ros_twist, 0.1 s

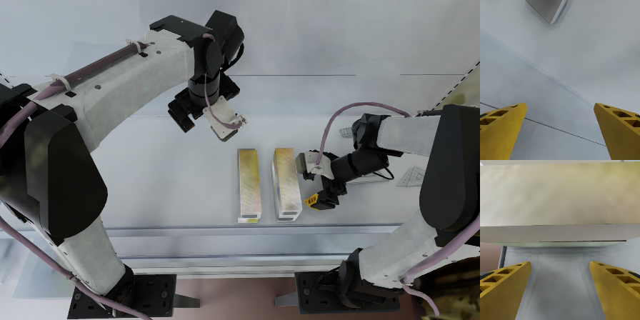R 240 -180 28, 1 63 -78, 100 0 1, 81. L 376 65 158, 35 8 -93, -62 77 -16, 93. Camera -28 -2 620, 50 -2 -87, -2 -100 1

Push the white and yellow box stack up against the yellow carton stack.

right_twist: {linear: {x: 0.001, y: -0.004, z: 0.003}, angular: {x: 0.00, y: 0.00, z: 0.00}}
right_gripper: {position: 0.081}
left_twist: {linear: {x: -0.001, y: 0.004, z: -0.002}, angular: {x: 0.04, y: -0.03, z: 0.09}}
left_gripper: {position: 0.094}
